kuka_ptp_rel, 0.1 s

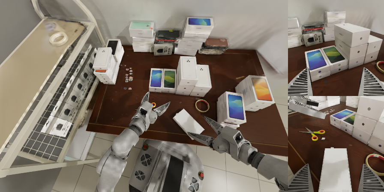R joints -55 -31 -27 -101 9 -52 52, 351 -4 98, 35 68 -64, 89 -46 0, 119. L joints 87 7 -5 -129 -3 60 -10, 398 244 144, 91 -9 -41, -11 -99 -2, 118. Base. Camera 127 163 756, 37 24 -90, 42 -90 -7

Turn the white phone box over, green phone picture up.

R: PTP_REL {A1 1.78, A2 1.24, A3 -2.34, A4 1.78, A5 -0.97, A6 -1.09, A7 -0.24}
L: GRIP(119.0)
